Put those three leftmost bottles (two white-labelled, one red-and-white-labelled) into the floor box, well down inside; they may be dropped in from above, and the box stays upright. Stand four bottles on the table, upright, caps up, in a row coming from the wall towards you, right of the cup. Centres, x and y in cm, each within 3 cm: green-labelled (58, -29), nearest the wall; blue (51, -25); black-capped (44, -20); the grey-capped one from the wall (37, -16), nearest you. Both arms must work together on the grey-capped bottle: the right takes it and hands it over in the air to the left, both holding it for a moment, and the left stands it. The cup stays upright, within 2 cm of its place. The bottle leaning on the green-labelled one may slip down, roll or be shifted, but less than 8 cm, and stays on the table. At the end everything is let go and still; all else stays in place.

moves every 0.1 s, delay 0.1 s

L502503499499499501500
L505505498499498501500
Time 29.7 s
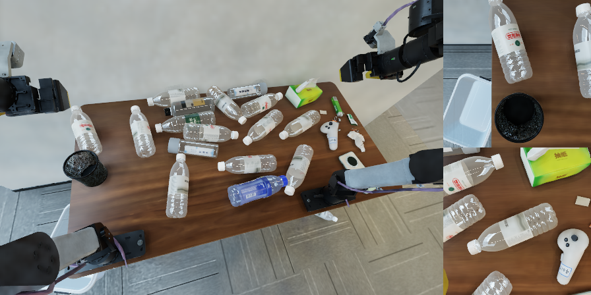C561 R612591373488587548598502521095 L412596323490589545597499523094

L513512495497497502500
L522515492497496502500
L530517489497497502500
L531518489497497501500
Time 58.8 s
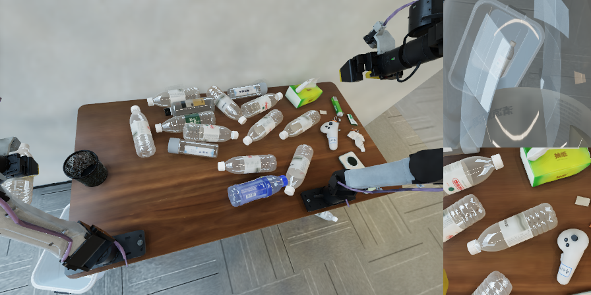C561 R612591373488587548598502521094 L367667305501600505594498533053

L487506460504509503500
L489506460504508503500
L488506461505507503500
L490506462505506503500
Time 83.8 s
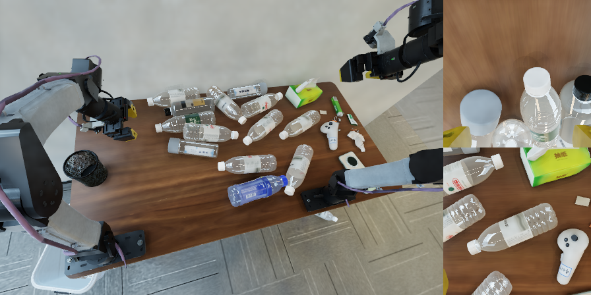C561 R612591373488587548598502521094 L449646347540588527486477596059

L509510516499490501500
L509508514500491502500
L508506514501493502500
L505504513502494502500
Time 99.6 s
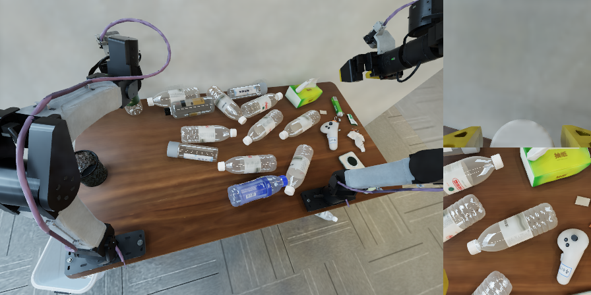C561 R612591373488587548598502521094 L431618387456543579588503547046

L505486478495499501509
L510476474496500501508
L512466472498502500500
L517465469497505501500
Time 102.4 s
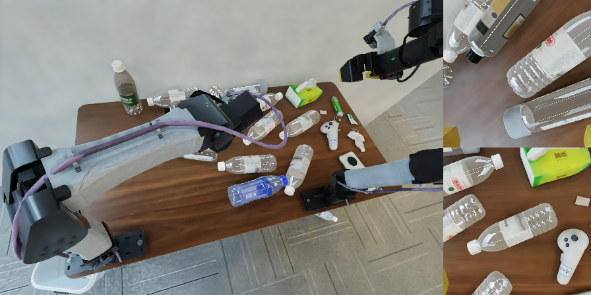C561 R612591373488587548598502521094 L503620335488577562579546458074

L529510471487509505500
L528511471486509505500
L529511472486509505500
L528513472487510505500
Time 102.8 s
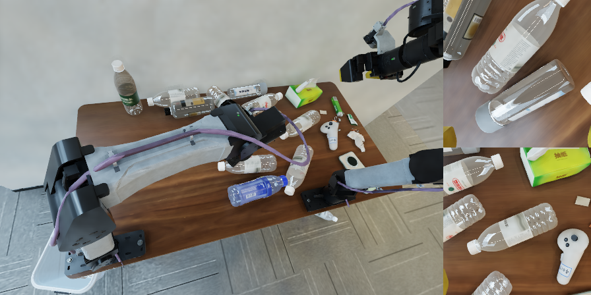C561 R612591373488587548598502521094 L516624328491583555570545445078

L528514472487511505500
L527515471487511506506
L528515472487512506506
L527516472487512506505
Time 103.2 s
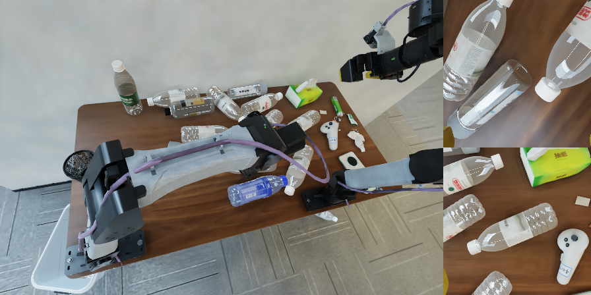C561 R612591373488587548598502521094 L528630321494587548561541433082

L525517471487512506500
L524517470487512506500
L523518470487513507500
L522517470488513507500
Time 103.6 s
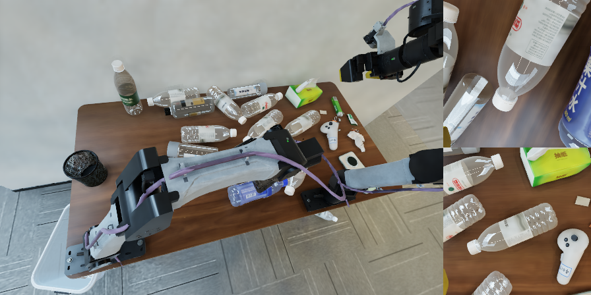C561 R612591373488587548598502521094 L539637313496591540550537422084

L518516473489511506500
L511511477491509505500
L507508481492507505500
L506505484493506504500
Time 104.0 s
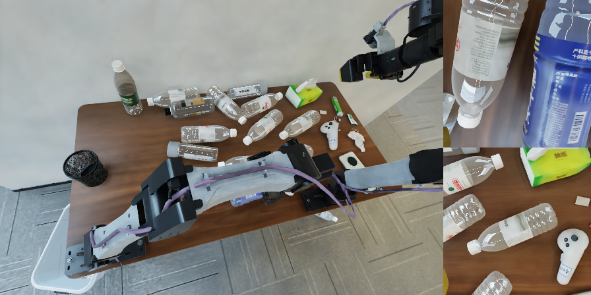C561 R612591373488587548598502521094 L548643306497594534539532414084

L506504486494505504500
L503505487494504504500
L501504488495503504500
L498502490495502504500
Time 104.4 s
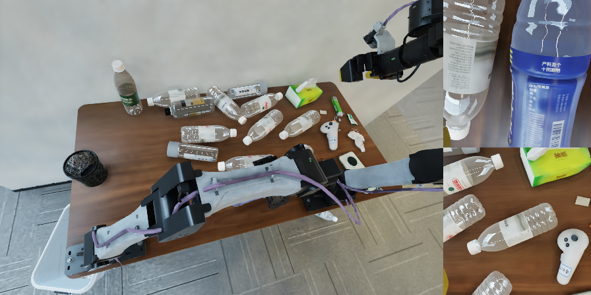C561 R612591373488587548598502521094 L552645304498595532534530411084

L498501490496502503500
L499501490496502503500
L500502490495502503500
L500502490495502503500
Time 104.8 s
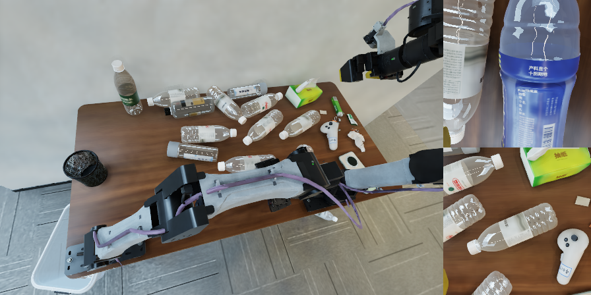C561 R612591373488587548598502521094 L553646302498595531532530410084

L497502492496501504500
L494500493496501504500
L493498494497500503500
L493498494497500503500
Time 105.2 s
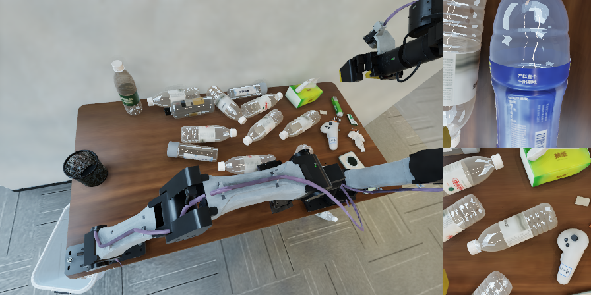C561 R612591373488587548598502521094 L555647302498595530530529409084

L493498495497500503500
L493498495497500503500
L494498495497500502500
L496498497
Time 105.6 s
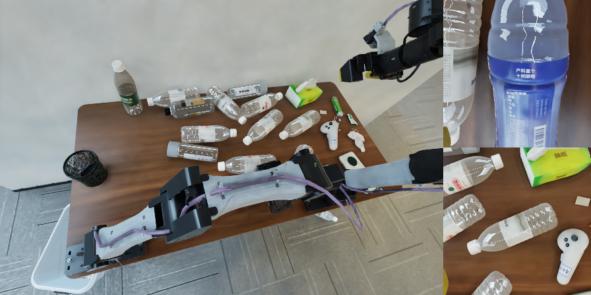C561 R612591373488587548598502521094 L554647301497596529529528409084

L498499498
L499498499
hold
hold
